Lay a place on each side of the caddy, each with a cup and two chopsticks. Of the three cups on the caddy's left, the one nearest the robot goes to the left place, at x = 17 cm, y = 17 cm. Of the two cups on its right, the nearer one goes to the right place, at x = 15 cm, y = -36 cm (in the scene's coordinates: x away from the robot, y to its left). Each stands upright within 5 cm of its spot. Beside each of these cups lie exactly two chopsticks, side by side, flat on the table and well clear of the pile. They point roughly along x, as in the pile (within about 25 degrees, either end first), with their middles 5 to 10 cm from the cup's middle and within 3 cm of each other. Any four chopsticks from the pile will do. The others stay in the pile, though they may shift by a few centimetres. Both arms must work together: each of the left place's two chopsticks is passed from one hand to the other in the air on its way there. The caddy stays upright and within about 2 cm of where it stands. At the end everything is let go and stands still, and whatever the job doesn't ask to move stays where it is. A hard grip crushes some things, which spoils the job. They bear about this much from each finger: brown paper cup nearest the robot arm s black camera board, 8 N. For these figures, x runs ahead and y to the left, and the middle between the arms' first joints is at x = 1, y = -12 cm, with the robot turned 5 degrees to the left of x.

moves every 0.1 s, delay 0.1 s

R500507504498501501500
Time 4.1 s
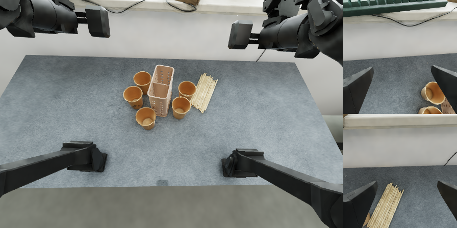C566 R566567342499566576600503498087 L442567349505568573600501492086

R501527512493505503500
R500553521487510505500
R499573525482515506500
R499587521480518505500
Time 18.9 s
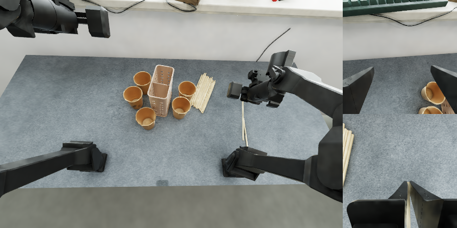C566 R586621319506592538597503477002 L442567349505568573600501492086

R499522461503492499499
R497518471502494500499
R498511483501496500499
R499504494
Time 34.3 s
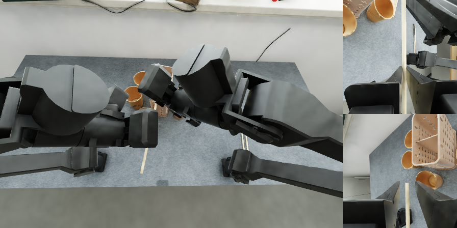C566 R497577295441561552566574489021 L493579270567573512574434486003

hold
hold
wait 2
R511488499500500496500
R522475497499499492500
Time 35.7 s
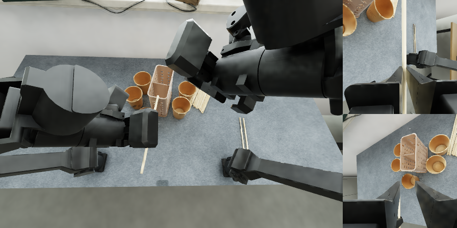C566 R515556293455573550580559487021 L493579270567573512574434486003

hold
L500500501
L500502505502499501497
L499505511503499503497
L497508516504499504497
L495510522506498505497
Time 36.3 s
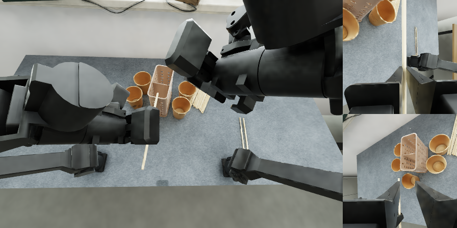C566 R515556293454573550580559487021 L493580273565574515576436485003

L494512525507497507497
L491515529507497508497
L487517533507497510497
L483518535507497511497
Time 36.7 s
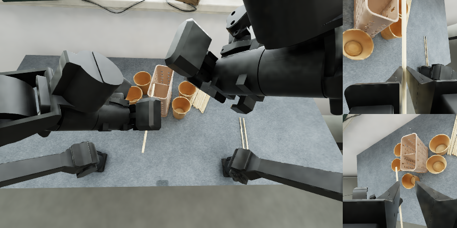C566 R515556293454573550580559487021 L490586284557578524582445483003

L479520536507498512497
L474521537506498512497
L469522536504498513497
L464523534503497513497
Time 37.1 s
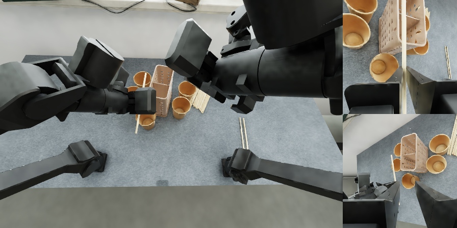C566 R515556293454573550580559487021 L481594299543584533590461481003

L460523531502498513497
L456523527501498513497
L453524522499499513497
L450525517498499512497
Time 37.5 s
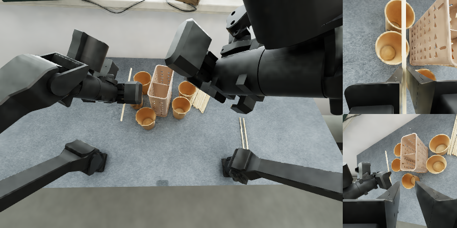C566 R515556293454573550580559487021 L464603311526590536596479483003

L450524511497499510497
L450523506496499509497
L451522501496500508497
L453521496496500507497
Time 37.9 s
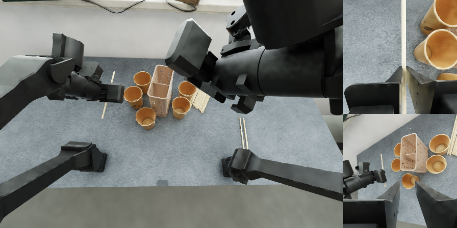C566 R515556293454573550580559487021 L444613315513594532599491485003

L456520492496500505497
L460519489496500504497
L464518487496500503497
L469516485496500503497
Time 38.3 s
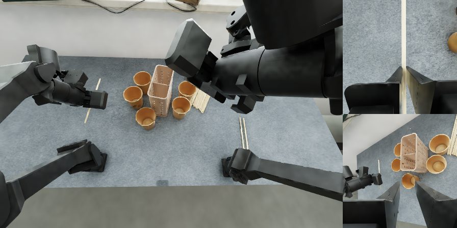C566 R515556293454573550580559487021 L427620312506596527599497486003

L473513485497500502497
L478512485497501501497
L482510487
L486508490498500500497
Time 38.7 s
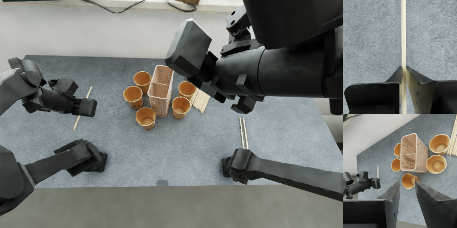C566 R515556293454573550580559487021 L416625306504597523599499485003

L490506492
L495503496
L498501498
hold
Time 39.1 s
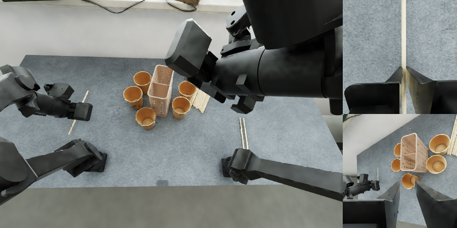C566 R515556293454573550580559487021 L413627304504598521599499486003

hold
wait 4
L500505500
L499511499
L499514499
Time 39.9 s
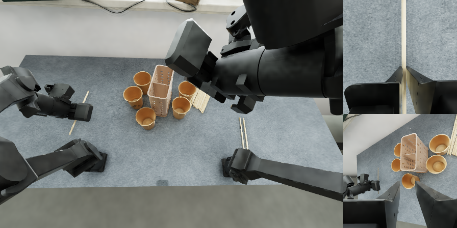C566 R515556293454573550580559487021 L413629304505598521599498486003

L499512500
L500508500
L500507500
L500508500
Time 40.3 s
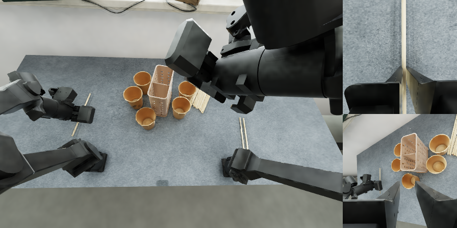C566 R515556293454573550580559487021 L413633303505598521599499486003

L499508500
L500505500500500500514
L500501500500500500507
L500500500500501500505
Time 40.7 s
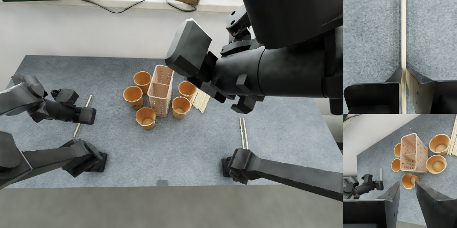C566 R515556293454573550580559487021 L413635303504598521599499486010

L500500500500501501493
hold
hold
hold
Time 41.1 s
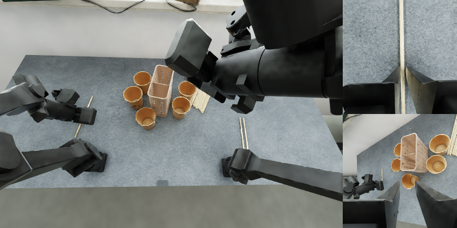C566 R515556293454573550580559487021 L413635303504598521599499484008

hold
L499492500
L500485500
L500481500500500500527
L500482499500500499527
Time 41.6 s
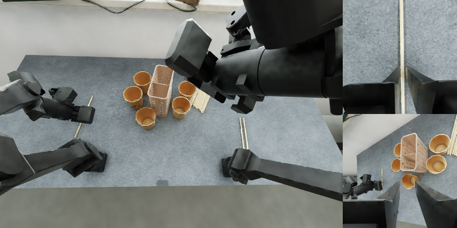C566 R515556293454573550580559487021 L413632303504598521599499485014

L500489500500500500515
L500496500
hold
hold
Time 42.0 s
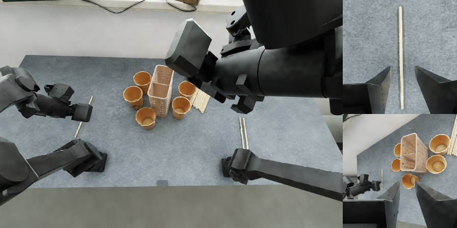C566 R515556293454573550580559487021 L413628303504598522599499485036

hold
hold
R499504506500500498500
R496512522501503495500
R493525543502506490500
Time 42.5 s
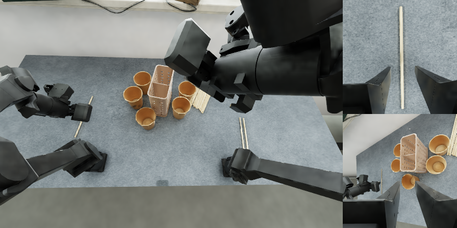C566 R514557295456574551581557486021 L412628303504598522599499485036

R497540564502508486500
R508554579500509483500
R524567586498509480500
R543578586495510479500
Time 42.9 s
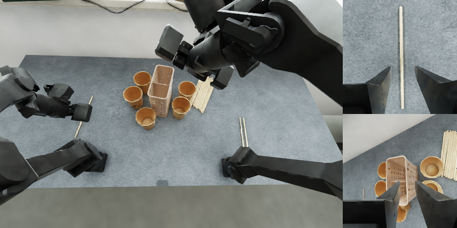C566 R515575321478581555589540477021 L412628303504598521599499485036

R560584577493510480500
R571585561492509483500
R575580543491507486500
R569570527491506489500
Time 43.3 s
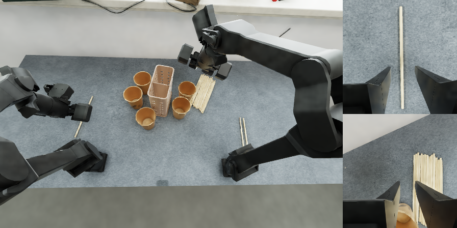C566 R539608348506588547592513463021 L412628303504598521599499485036

R556553514492505492500
R533532505495502495500
R513513501
R502502500
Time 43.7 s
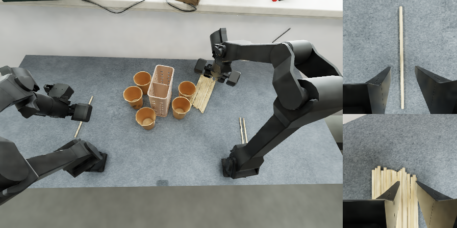C566 R558626353517591537591501458021 L412628303504598521599499485036

hold
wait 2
R502501506500500500487
R503504511500500500487
R503504512
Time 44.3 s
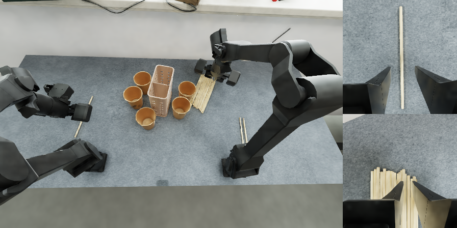C566 R559627354517591537591500458006 L412628303504598521599499485036

R502504512500500500507
R503505513
R503504513
R502507508
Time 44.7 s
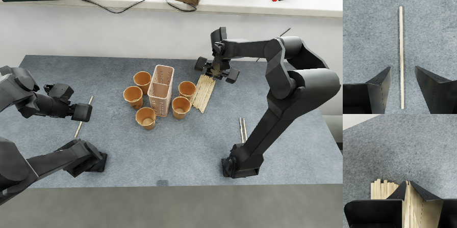C566 R560629359517591537591500457005 L412628303504598521599499485036

R501509504
R499507498
R497502493
R497500494500500500496
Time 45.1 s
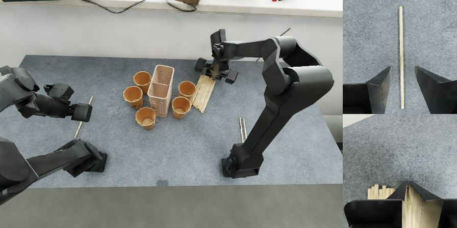C566 R560632360517591537591500458005 L412628303504598521599499485036

R498500498
hold
hold
hold
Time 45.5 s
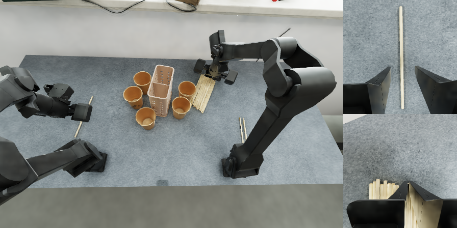C566 R559632359517591537591500458002 L412628303504598521599499485036

R502489499
R503479498
R512469493
R520466486
R521472485
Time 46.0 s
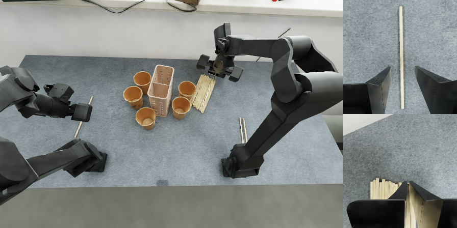C566 R562623357517591537590500457002 L412628303504598521599499485036

R516479487
R508489494
R503495498
hold
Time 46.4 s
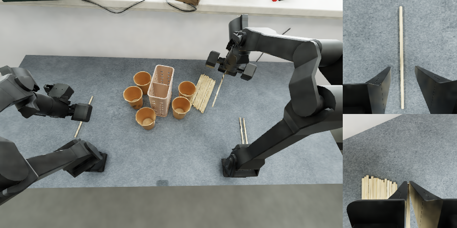C566 R568616353517591537590500457002 L412628303504598521599499485036

hold
L501499501
L505496505501499499500
L510490510502499499500
L514484514503499498500
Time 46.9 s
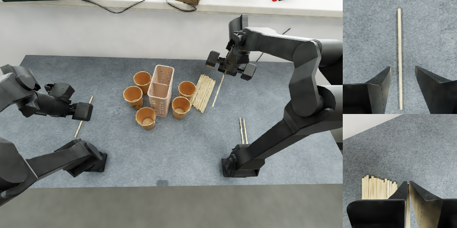C566 R568615353517591537591500458002 L413627304505598522599499485036

L520480517504500497500
L526475518505499496500
L533471518505499495500
L540467516505499494500
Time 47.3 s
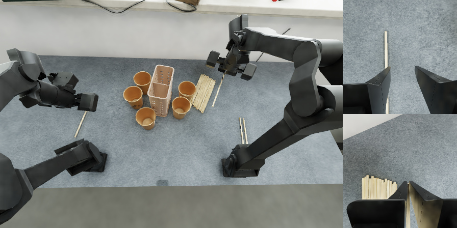C566 R568615353517591537591500458002 L423618311509596527599495486036

L545464512505500492500
L550462507505500490500
L553461499504500488500
L554460491503501487500
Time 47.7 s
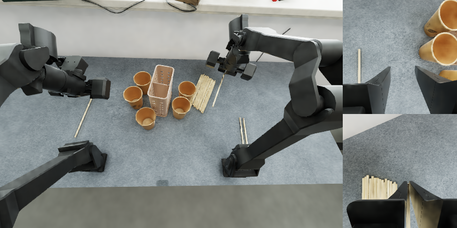C566 R568615353517591537591500458002 L442604315520592533598484485036

L553458483502501487500
L551458475500501486500
L547460468498502485500
L540463462496503485500
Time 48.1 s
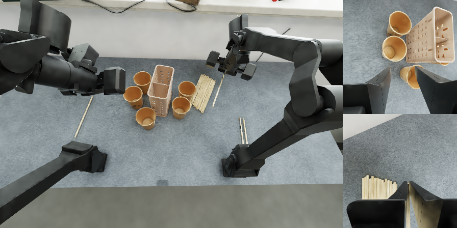C566 R568615353517591537591500458002 L463587307537587534593467484036

L534464458495504485500
L526467456494503486500
L519470456493503487500
L512474458492503489500
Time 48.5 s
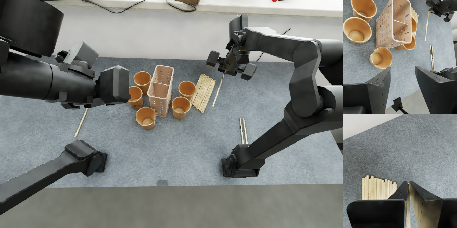C566 R568615353517591537591500458002 L475573290555580526584448483036

L507478462492504491500
L503481467493503492500
L501486474494502494500
L499489481496502495500
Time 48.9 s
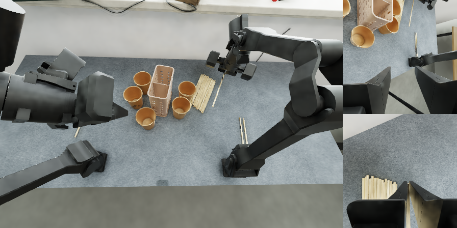C566 R568615353517591537591500458002 L478564275565574515576437485036

L499494489498501497500
L499497496
hold
hold
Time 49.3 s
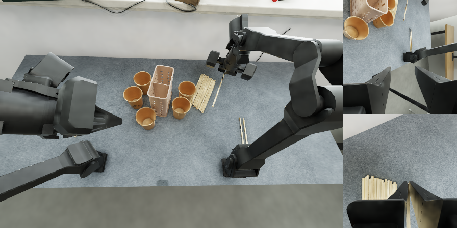C566 R568615353517591537591500458002 L477561271569572513573433486036

hold
hold
R495498500501499501499
R481492498503499502499
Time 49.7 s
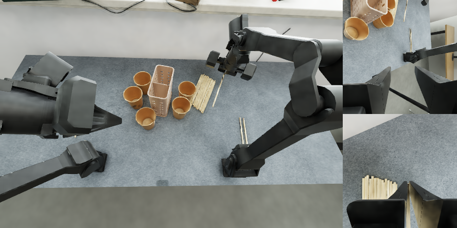C566 R568615353517591537591501458002 L477561271569571513573433486036

R462483495507498504499
R444474490510497507499
R432469481511495510499
R424464471511494514499
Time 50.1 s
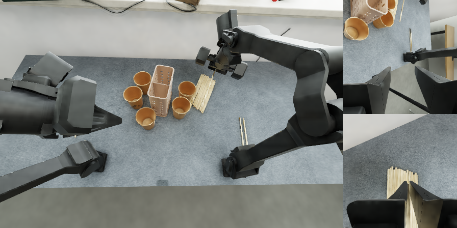C566 R551608350509588547592511462002 L477561271569571513573433486036

R422462460511493517499
R422462450510492520499
R429463441508491522499
R438465435505491523499
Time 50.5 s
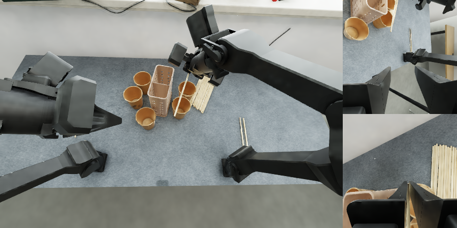C566 R524595337488580559590534473002 L477561271569571513573433486036

R449468433502491523499
R460473434500491522499
R471477440498492520499
R481482449496493516499
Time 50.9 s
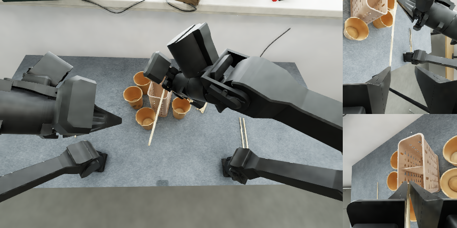C566 R501582308454567558576564487002 L477561271569571513573433486036

R489488462496494512499
R495494477498496507499
R498498491
R499499498
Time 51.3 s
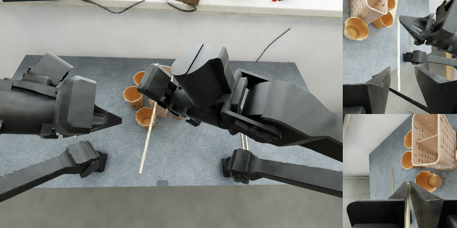C566 R497577295441561552566574489002 L477561271569571513573433486036

hold
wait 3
L503504501
L511514503499500501500
L522526504
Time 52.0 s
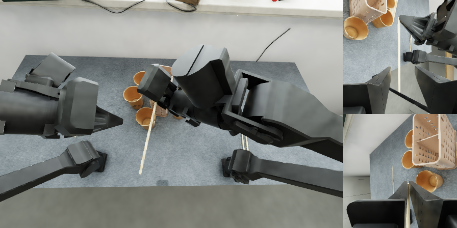C566 R497577295440561552566574489002 L478563271569572512573433485036

L529533502
L531534497
L526530493501499499500
L517521493
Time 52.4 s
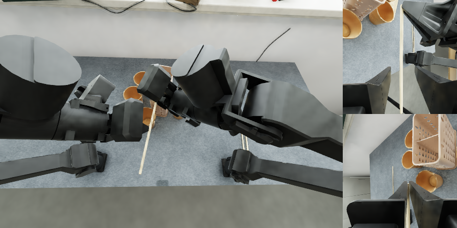C566 R497577295440561552566574489002 L489575271568572511573433486036

L507509497
L501502500
hold
hold
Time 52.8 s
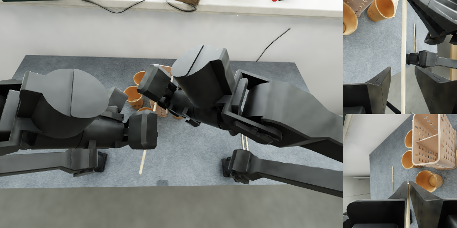C566 R497577295441561552566574489002 L493580270567573512574434486036

hold
L500499500500500500464
L500500500500500500464
L500500500500500500480
hold
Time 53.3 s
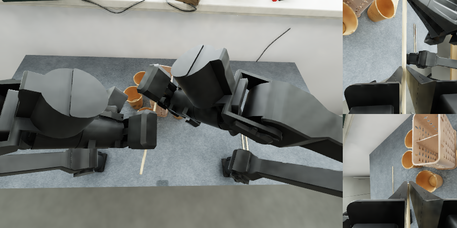C566 R497577295441561552566574489002 L492579270567573512574434486003

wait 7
R500500500500500500521
R500500500499500500521
R500500500500500500517
hold
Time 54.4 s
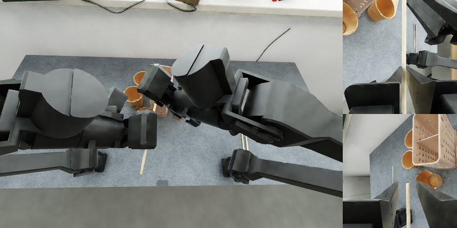C566 R497577295440561552566574489024 L492579270567573512574434486003

hold
hold
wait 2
R511487499499500496507
R522476498499500493507
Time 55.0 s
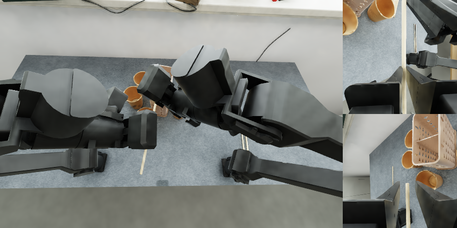C566 R497576295441561552567574489023 L492579270567573512574434486003

R527469497499500492500
R527471497499500491500
R516483498500500495500
R505496499
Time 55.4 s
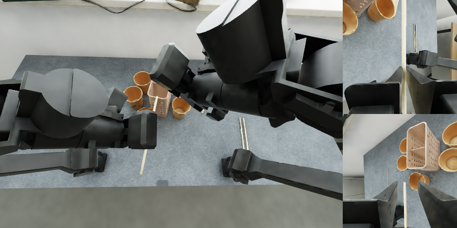C566 R507565294448568551574566488028 L492579270567573512574434486003

hold
hold
hold
L500500501
L500502505502500501497
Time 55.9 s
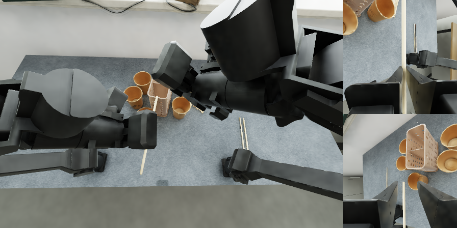C566 R508565294448568551575565488028 L492579270567573512574434487003

L499506511504499502497
L498509517505499504497
L496511522506498506497
L494513526507498507497
